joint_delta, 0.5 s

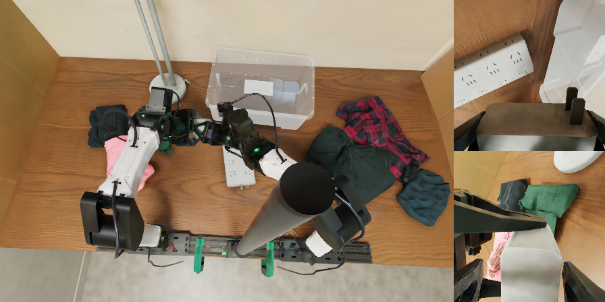R joints 41 99 63 10 -20 45, 350 122 187, 41 80 -43, 35 -57 -74, 58. L joints -6 88 70 -44 29 -95, 355 137 173, 35 -52 -78, 91 1 41, 65. Camera -15 31 935, 36 1 -93, 5 -100 1

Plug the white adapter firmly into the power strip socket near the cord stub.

R499503501501515498442 L500500500500500500459
